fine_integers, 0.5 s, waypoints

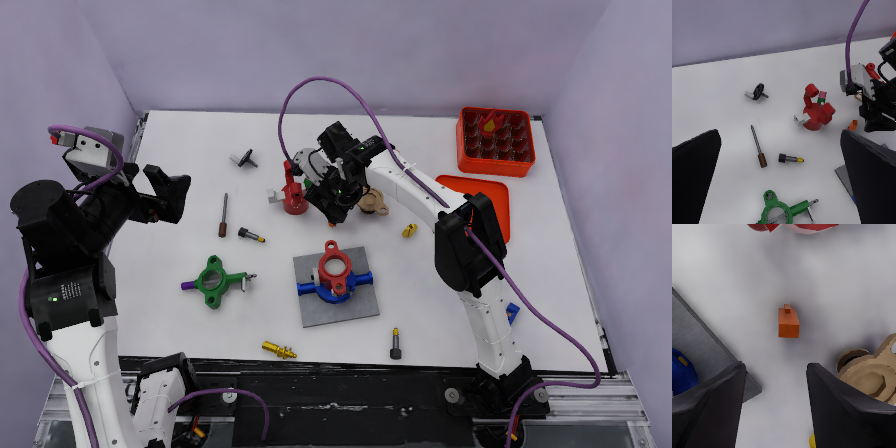R 389 9 91, 19 38 -91, 91 -42 2, 43. L 260 286 400, 95 -29 -13, -28 -96 8, 87. Camera -166 15 965, 51 0 -86, 0 -100 0
38935,909,9138,-24132,-15562,-5514,4273,25954,28641,40045,21720,-2376,18917,8720

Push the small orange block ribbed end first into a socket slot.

40263,1526,7977,-23879,-14843,-6421,4244,25953,28651,40055,21728,-2356,18914,8720
